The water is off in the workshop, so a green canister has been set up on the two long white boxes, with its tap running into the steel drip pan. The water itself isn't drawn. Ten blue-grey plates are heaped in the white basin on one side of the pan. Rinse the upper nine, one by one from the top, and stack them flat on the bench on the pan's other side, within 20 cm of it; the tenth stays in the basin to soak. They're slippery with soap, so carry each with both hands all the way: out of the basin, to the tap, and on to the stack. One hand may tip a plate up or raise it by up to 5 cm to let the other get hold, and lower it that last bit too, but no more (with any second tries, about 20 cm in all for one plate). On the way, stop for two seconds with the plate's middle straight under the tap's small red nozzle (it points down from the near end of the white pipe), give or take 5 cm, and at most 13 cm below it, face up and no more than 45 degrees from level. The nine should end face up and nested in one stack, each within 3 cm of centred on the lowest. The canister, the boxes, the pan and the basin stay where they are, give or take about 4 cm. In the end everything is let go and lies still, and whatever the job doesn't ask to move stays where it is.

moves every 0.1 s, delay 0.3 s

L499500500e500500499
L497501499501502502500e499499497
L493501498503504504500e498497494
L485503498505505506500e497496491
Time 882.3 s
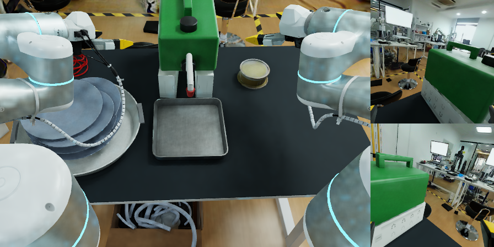C550 R562651479440531574572481566140e647604333 L445656469562537569578482440140e362595325

L480504497506506507500e496494487
L477504495507507509500e495493485
L473504493508508510500e494492482
L469504491510510511500e494491479
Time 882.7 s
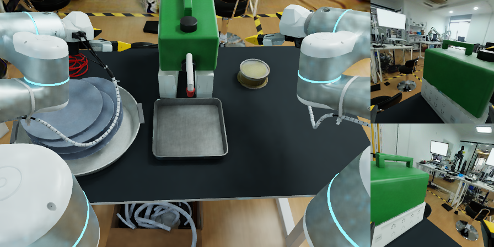C550 R562651479440531574572481566140e647604333 L444656468565538566574491433140e361594323

L465504490511511512500e494490476
L462503488511511513500e494489474
L460502485512512514500e495488473
L459501482513514514500e495486471
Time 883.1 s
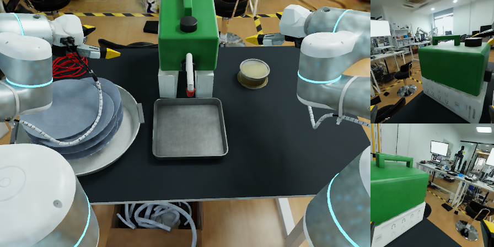C550 R562651479440531574572481566140e647604333 L437657465569539561562512422140e359591317

L457500480514514514500e496486469
L456498477515514514500e497486468
L457497473514515513500e498485467
L458496470514516513500e499485467
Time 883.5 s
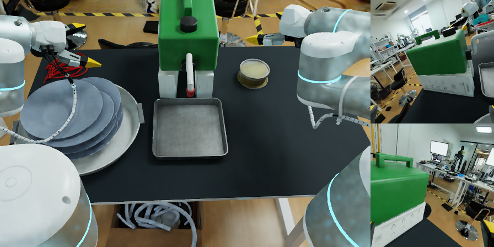C550 R562651479440531574572481566140e647604333 L426657459574542553538538416140e358587307

L457494468515516512500e500485466
L458493465515516511500e502485465
L459492461515516510500e503485465
L462490459515515509500e504485466
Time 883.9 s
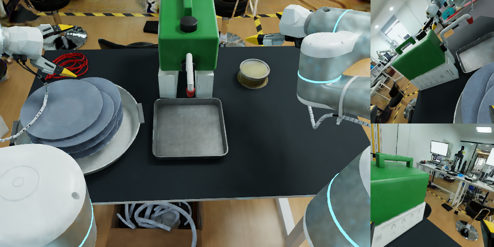C550 R562651479440531574572481566140e647604333 L415655448579545542506562422140e357581296

L464489458514515509500e505485466
L467488456514515508500e506486467
L469487456513514506500e507487469
L471487455512513505500e508488470
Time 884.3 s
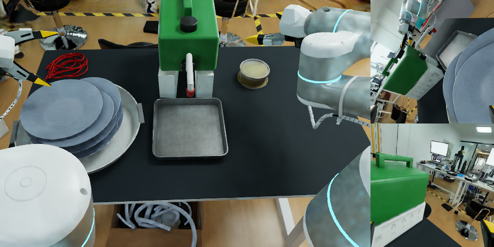C550 R562651479440531574572481566140e647604333 L404651432582548531477577440140e358575284

L474487456512512504500e508489472
L476486458511511503500e508490474
L479487460509510503500e508491476
L482488463509509502500e508492479
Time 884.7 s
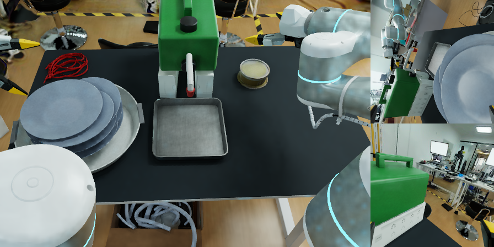C550 R562651479440531574572481566140e647604333 L396646414584550520459584464140e361570274

L485488467508508502500e507493481
L487491471506506501500e506495484
L490492478505505501500e505496488
L492494483503503500500e504497491
